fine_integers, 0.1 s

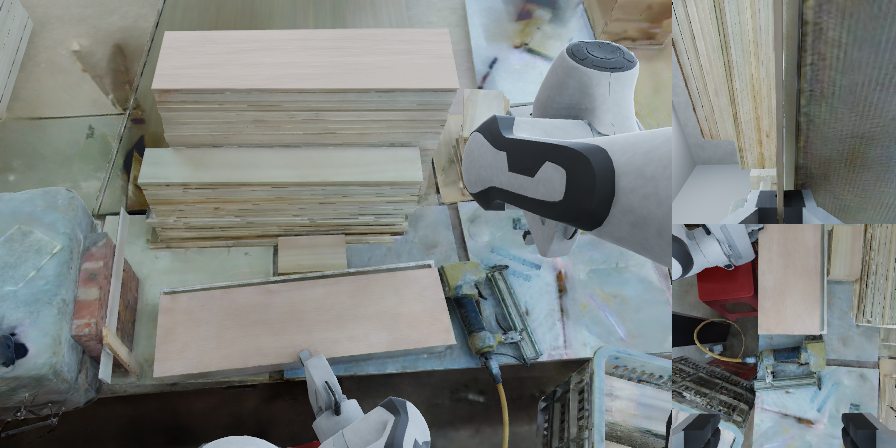R 521 -274 419, -1 -1 -100, 96 28 -1, 67. L 362 32 98, 79 61 -2, -2 0 -100, 3. Camera 44 -76 1059, 54 9 -84, 16 -99 0
52079,-27417,41903,-18801,-25123,150,6736,36216,3169,9797,-14644,7260,-6979,299

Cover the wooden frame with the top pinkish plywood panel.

52089,-27409,41908,-18803,-25131,161,6791,36218,3172,9361,-14671,7206,-6917,2117
